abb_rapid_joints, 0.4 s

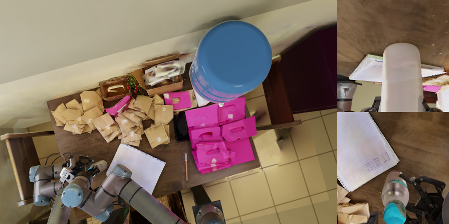R joints 131 -71 85 -112 -93 21, 418 211 234, 17 6 -98, -34 94 0, 61. L joints 91 -67 125 -120 -157 120, 417 209 87, -16 -93 -34, 99 -17 0, 51. Camera 518 -209 1534, 7 -1 -100, -23 -97 -1
T_ROB_R: MoveAbsJ [131.4,-71.5,84.9,-112.5,-93.4,21.4], vmax, fine, tool0;
T_ROB_R: g_MoveTo 60.6;
T_ROB_L: MoveAbsJ [91.3,-66.9,124.8,-120.3,-156.9,120.1], vmax, fine, tool0;
T_ROB_L: g_MoveTo 51.4;

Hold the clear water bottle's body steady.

T_ROB_R: MoveAbsJ [129.7,-67.0,74.8,-97.4,-89.5,20.2], vmax, fine, tool0;
T_ROB_R: g_MoveTo 60.4;
T_ROB_L: MoveAbsJ [91.3,-66.9,124.8,-120.2,-156.9,120.2], vmax, fine, tool0;
T_ROB_L: g_MoveTo 11.3;
